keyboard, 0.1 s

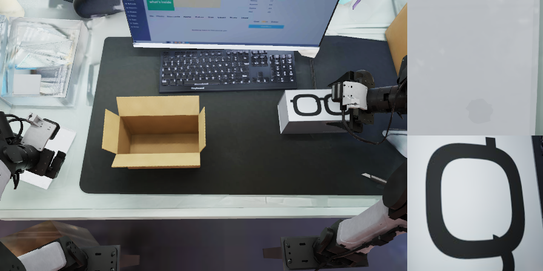R 327 732 353, -62 74 26, 6 -29 96, 94. L -413 814 248, -4 93 36, 92 17 -34, 94. Camera 865, 0 94 35, 100 -1 0

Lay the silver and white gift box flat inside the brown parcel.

R> f8 w1 L> a1 f8 w1
